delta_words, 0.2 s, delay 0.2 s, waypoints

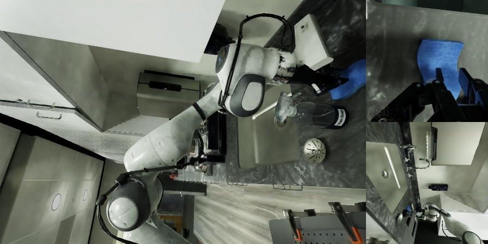R -220 482 400, 2 100 2, -24 2 -97, 29. Camera 555, -77 14 62, 18 98 0

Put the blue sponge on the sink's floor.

R left 10 up 1 away 12 tipnear 1 ccw 8 tipleft 1 close 1
